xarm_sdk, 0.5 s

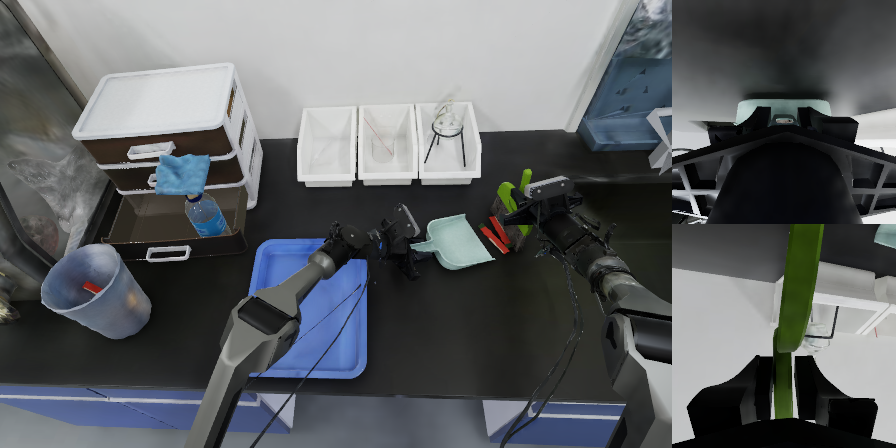R 591 -311 142, 92 24 -31, -28 96 -9, 16. L 505 -98 40, 31 -76 -56, 92 38 0, 26. Camera -8 -4 852, 58 11 -81, 7 -99 -9
right.set_servo_cartesian([590.8, -311.5, 141.8, -164.1, 71.2, -148.7])
right.set_gripper_position(161)
left.set_servo_cartesian([505.4, -98.2, 39.6, -179.9, 55.8, 112.5])
left.set_gripper_position(259)

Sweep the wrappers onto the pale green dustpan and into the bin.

right.set_servo_cartesian([580.7, -293.8, 142.4, -168.0, 71.2, -158.3])
right.set_gripper_position(102)
left.set_servo_cartesian([505.2, -98.2, 39.6, -179.9, 55.8, 112.4])
left.set_gripper_position(0)
